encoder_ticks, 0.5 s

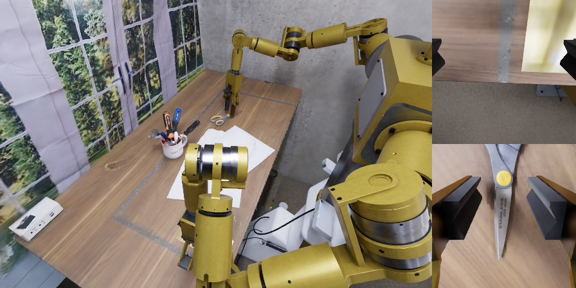R joints -25 67 60 -48 40 101 -38, 582 -279 37, 5 9 -99, 85 -52 0, 40. L joints 33 48 -62 -114 -77 136 -69, 354 497 110, 2 2 -100, 1 -100 -2, 91. Camera 193 720 781, 31 -66 -68, -91 -42 -1
1762,2811,2734,1505,2509,3195,1620,40,2420,2597,1337,747,1169,3596,1260,91

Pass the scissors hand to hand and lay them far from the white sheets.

1744,2811,2734,1510,2507,3174,1615,36,2420,2597,1337,747,1169,3596,1260,91
